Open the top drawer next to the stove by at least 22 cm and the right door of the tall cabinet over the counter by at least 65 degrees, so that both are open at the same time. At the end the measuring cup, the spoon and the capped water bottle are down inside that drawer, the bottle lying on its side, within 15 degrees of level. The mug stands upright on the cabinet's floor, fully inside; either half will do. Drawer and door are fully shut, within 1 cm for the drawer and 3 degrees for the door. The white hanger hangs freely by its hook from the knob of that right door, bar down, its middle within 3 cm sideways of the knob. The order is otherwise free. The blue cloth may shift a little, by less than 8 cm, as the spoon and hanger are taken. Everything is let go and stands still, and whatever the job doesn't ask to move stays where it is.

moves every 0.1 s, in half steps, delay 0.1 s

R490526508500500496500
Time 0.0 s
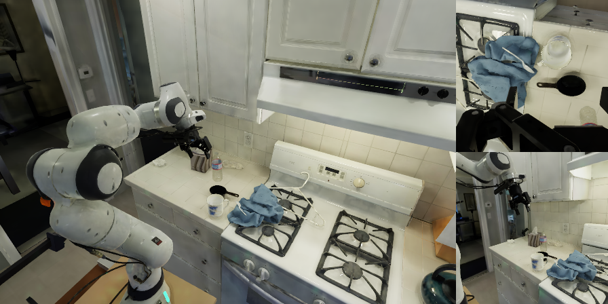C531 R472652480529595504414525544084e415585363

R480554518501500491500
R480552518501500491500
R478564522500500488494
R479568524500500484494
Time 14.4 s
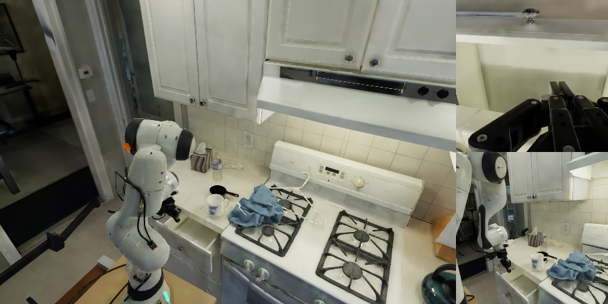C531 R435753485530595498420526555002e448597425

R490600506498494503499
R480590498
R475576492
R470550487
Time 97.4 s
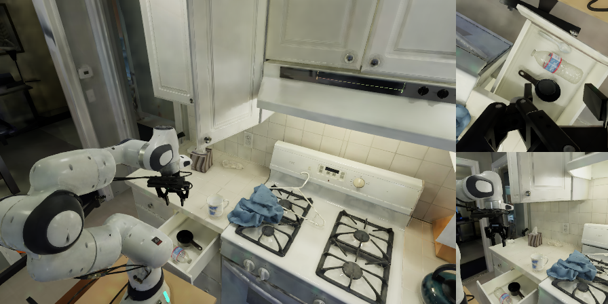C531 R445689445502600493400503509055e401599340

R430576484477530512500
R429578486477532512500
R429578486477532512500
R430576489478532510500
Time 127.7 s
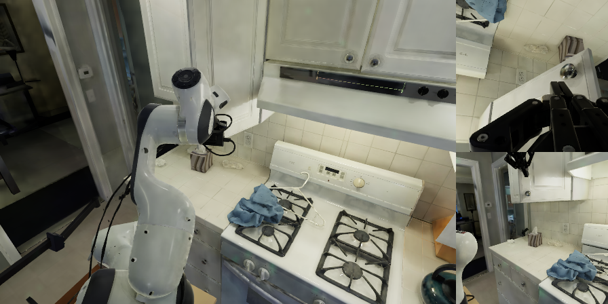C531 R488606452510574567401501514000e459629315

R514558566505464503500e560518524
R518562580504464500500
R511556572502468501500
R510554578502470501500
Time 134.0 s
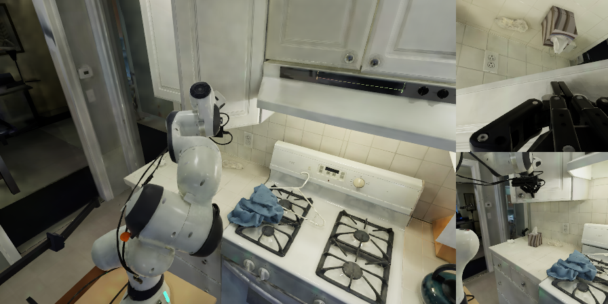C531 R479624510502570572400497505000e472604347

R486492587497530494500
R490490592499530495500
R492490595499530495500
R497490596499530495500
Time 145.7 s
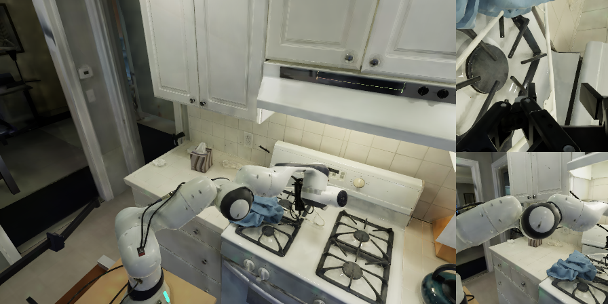C531 R588718510468552579498416555048e501651418

hold
R497504501
R497504501
R498504499
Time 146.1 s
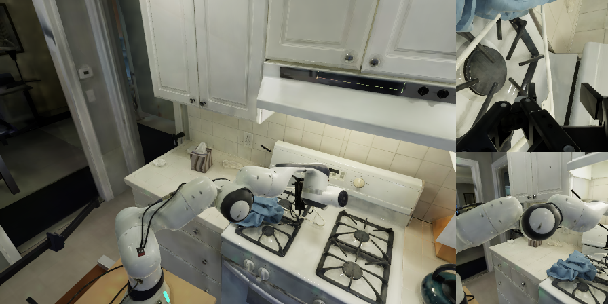C531 R588718510467552579499416554048e501652417

R499504497
R499504497
R499504497
hold
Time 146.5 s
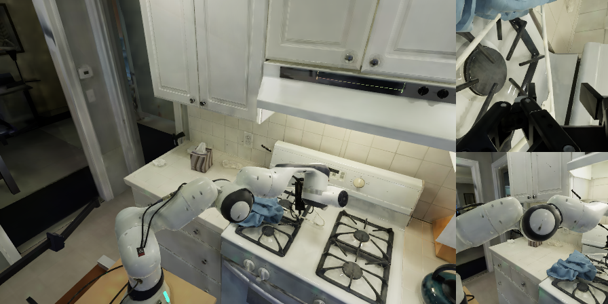C531 R588718510467552579499416554048e501653417

hold
hold
hold
hold
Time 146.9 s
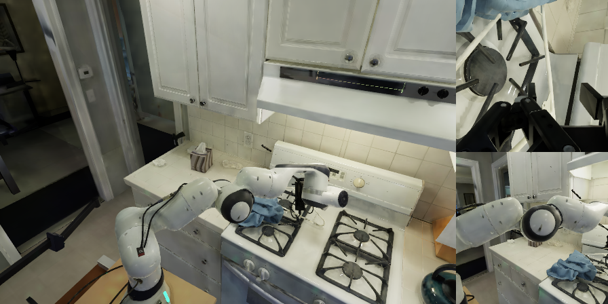C531 R588718510467552579499416554048e501653417

hold
hold
hold
hold
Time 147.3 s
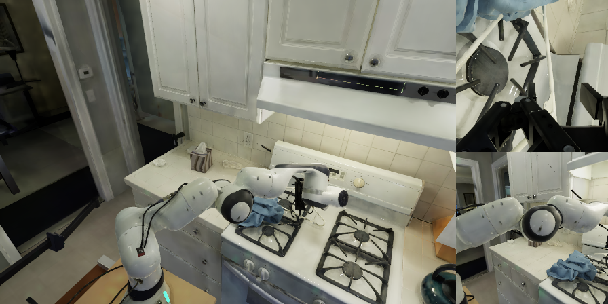C531 R588718510467552578499417555048e501653417

R492512518500506493500
R483522536502512485500
R475536555501514479500
R466538566502516478500
R465532563503512483500
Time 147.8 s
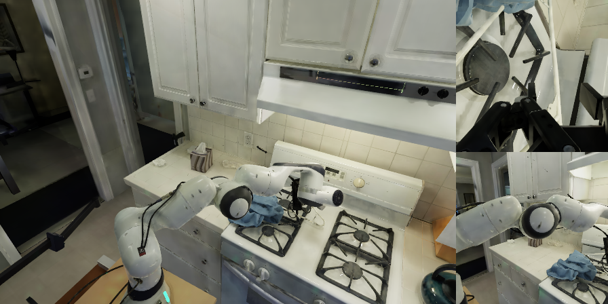C531 R587723515472554579497417556048e499651420

R470530554503510488500
R479524539502508492500
R489520531504508493500
R497512517504506493500
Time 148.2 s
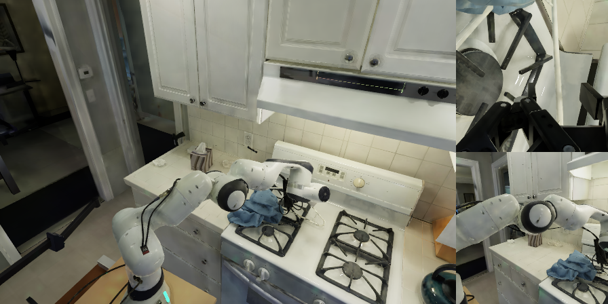C531 R582728525476556579495418557048e495649426

R502508508504506493500
R505506503504506493500
R506506501504506493500
R506506501504506493460
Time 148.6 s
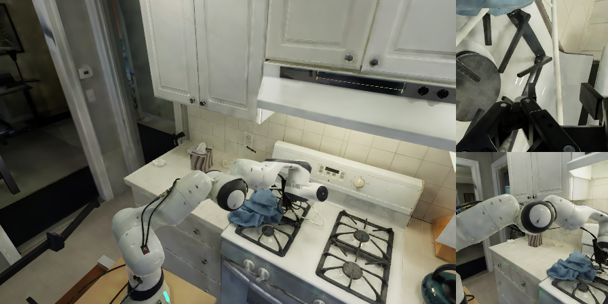C531 R581728526476556579495418557048e495649427

R505506503504506493460
R503504502504504493460
R503504502504504493463
R503504502504504493471
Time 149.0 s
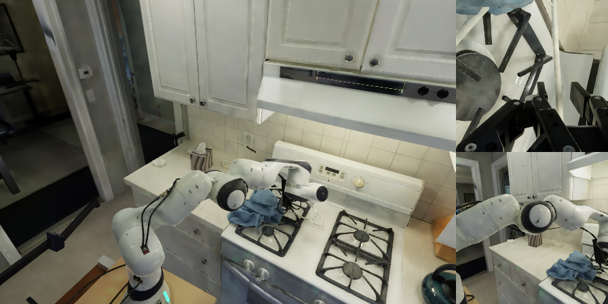C531 R581728526477556579495418557025e495649427

R503504502504504493480
R503504502504504493488
R502506501503504495493
R502506501500504496493
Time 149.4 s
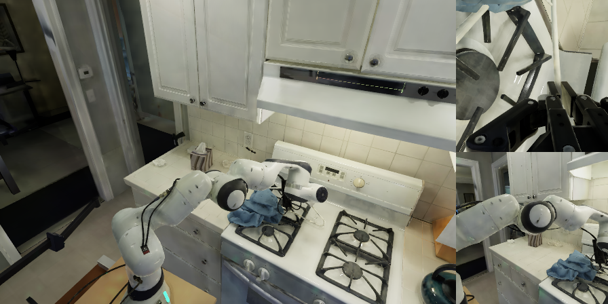C531 R582728526477555581495417555007e495649427

R501506498500504496493
R501506498
R501506498
R501506498
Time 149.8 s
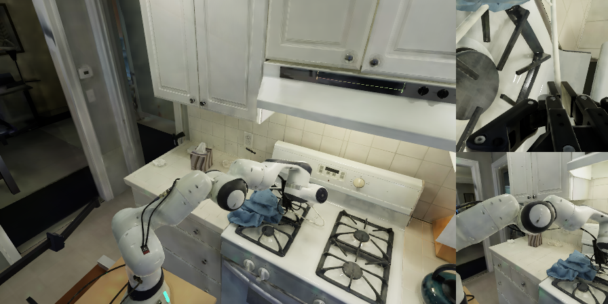C531 R582728526478554581495416554007e495649427

R501506498
R515492486508502491493
R531478474516502484493
R545462464525502478493
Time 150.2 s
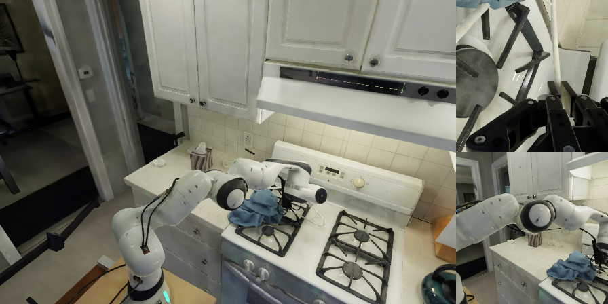C531 R583728527480553582493415553007e495648426

R554450453531502474493
R555434451535500472493
R554424453538500471493
R545412459540498472493
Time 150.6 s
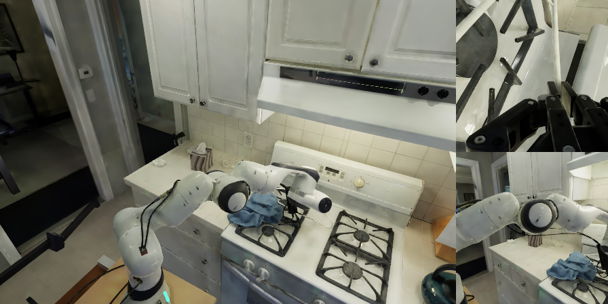C531 R592723521488544589481411541007e497647423

R538404464539496474493
R527392467537496477493
R517380468534496478493
R505386475527496481493
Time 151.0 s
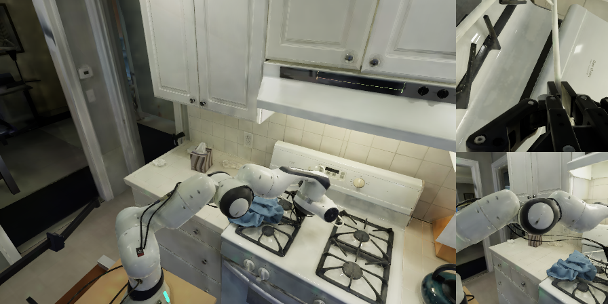C531 R599712516493529595469408525007e500645417

R496396479522496487493
R488428486514496492493
R486454489509496496493
R486472492507496500493
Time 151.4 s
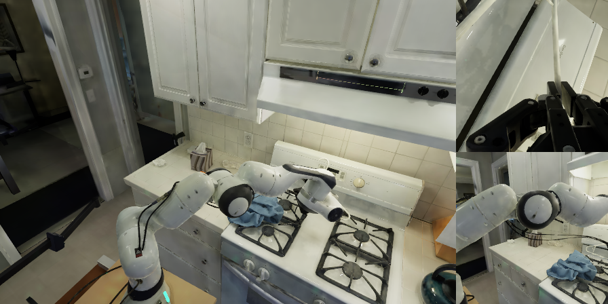C531 R601700513494521598462409518007e500641414

R486480492506498501493
R489482491506498501493
R491480492505498499493
R492478490505498499493
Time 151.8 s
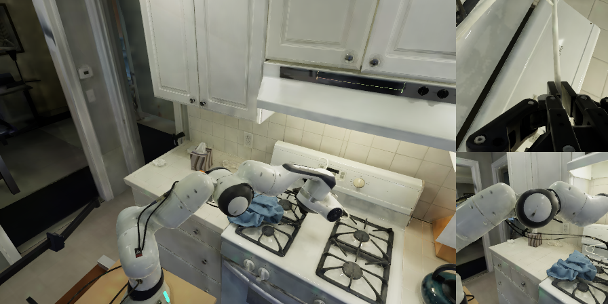C531 R600700513494521598462409517007e499640414

R493476491
R493476491
R493478491
R493478491
R493478491
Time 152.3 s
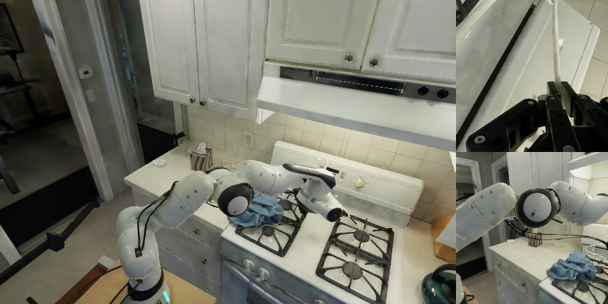C531 R600700513494521598462409517007e499639414

R493480491
R494486494
R495492497
R496498500
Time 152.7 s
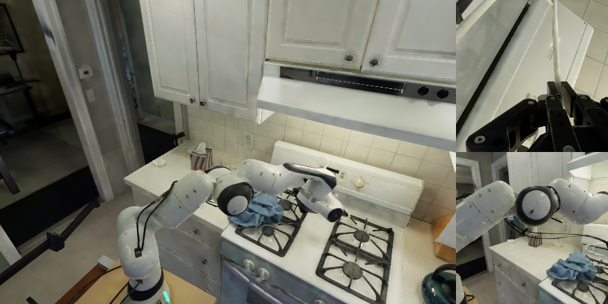C531 R600697512493519598462409515007e499638413

Re505502491
hold
hold
R502506497
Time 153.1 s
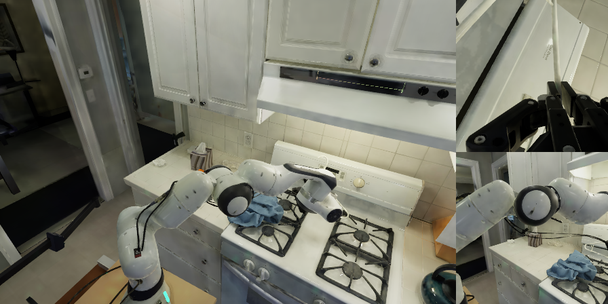C531 R599696513493516598462408513007e499637413

R502508497
R501508498
R501508498494498499493
R501508498494498499493
R503508499
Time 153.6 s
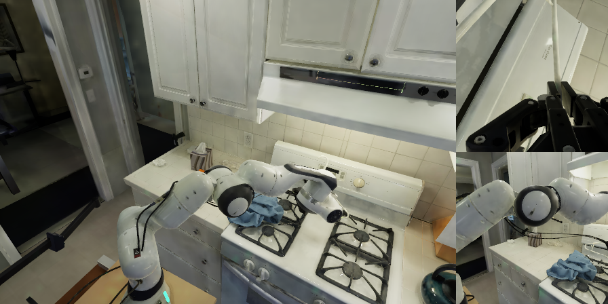C531 R599696513493516598462408512007e499637412

R503508499
R474502508496496500493
R447498515497494498493
R420494522497490498493
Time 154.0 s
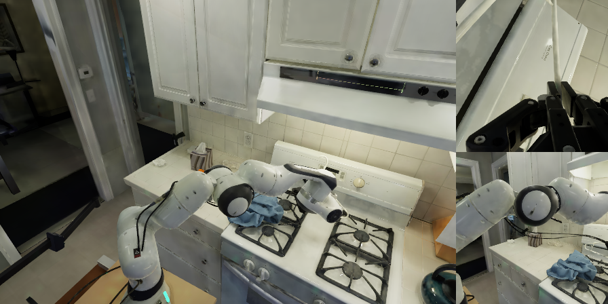C531 R598696513493516598462408512007e499636412

R402492524497490498493
R396490522497488498493
R418492512497492498493
R421492511497492498493
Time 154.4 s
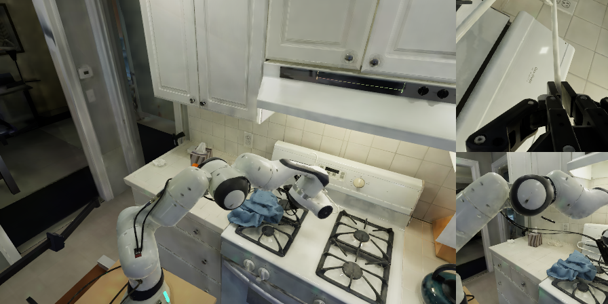C531 R586694518488514598461408509007e495629413

R419490510497494498493
R412488515497494498493
R430492512497496498493
R431488515497496498493
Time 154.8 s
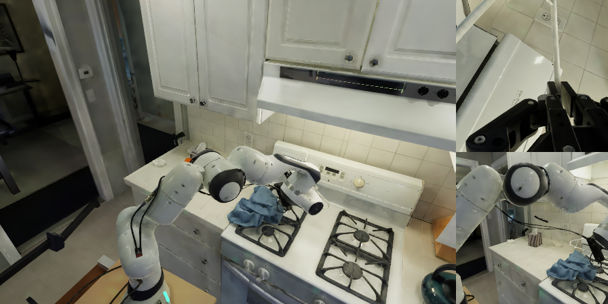C531 R573692521483514598460409506007e491622413

R430488517499498497493
R423486520
R444488516
R443486517499502497493
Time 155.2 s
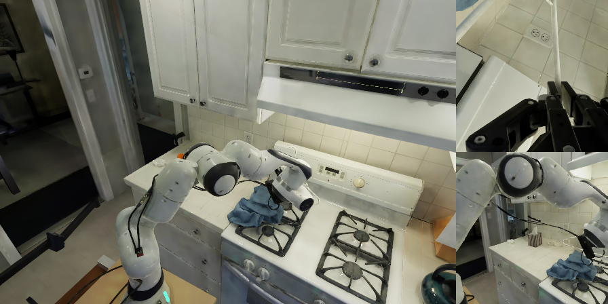C531 R561690524479513597459409504007e486616413

R441484521
R435482524500504496493
R451486520499506497493
R450484522499506497493
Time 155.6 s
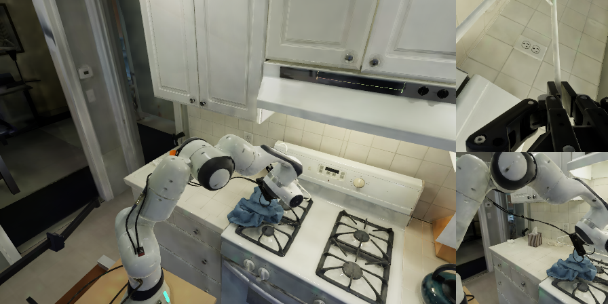C531 R549688528477512597458409501007e481610413

R447482522499506497493
R440480527500506496493
R455482522499506497493
R453482524499508497493
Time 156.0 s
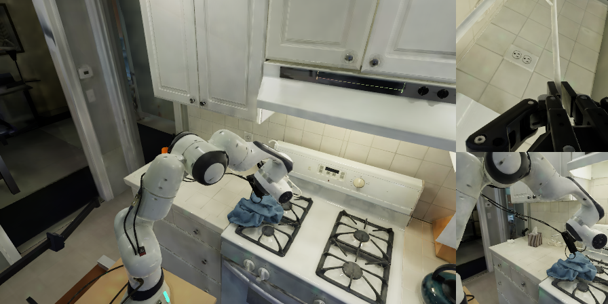C531 R538686532477511597457410500007e476606413

R450478526501508498493
R440476530502508497493
R458480524499508497493
R455480525499508497493
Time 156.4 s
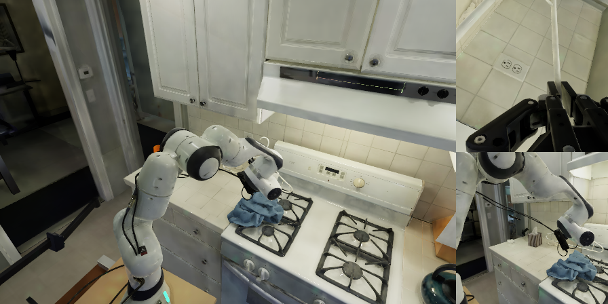C531 R527684536477510597456410498007e471602413

R452476525502508497493
R445474530502508497493
R461480523501508498493
R457478526501506498493
